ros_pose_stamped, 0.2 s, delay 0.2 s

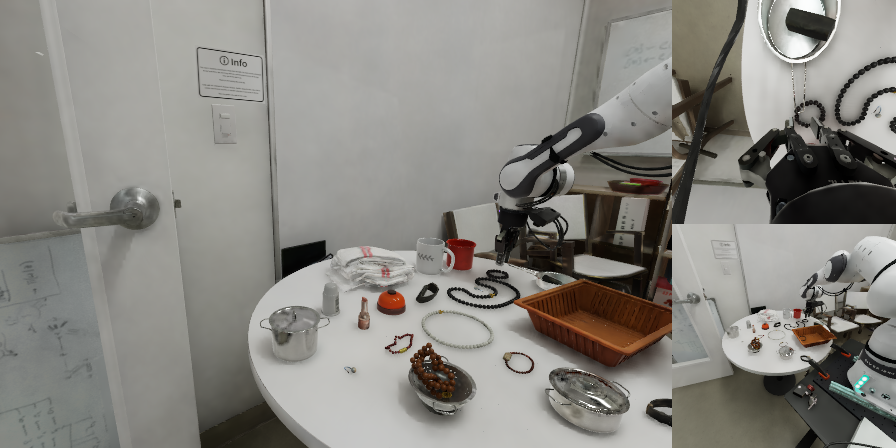R 650 -434 47, 8 -1 -100, 13 99 0, 32. Camera 430 639 403, 61 -75 -25, -78 -63 1
pose: {position: {x: 0.6500, y: -0.4344, z: 0.0467}, orientation: {x: 0.064, y: 0.997, z: -0.002, w: 0.041}}
gripper: {position: 0.0315}

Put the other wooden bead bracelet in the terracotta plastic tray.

pose: {position: {x: 0.6506, y: -0.4375, z: 0.0267}, orientation: {x: 0.064, y: 0.997, z: -0.006, w: 0.043}}
gripper: {position: 0.0318}
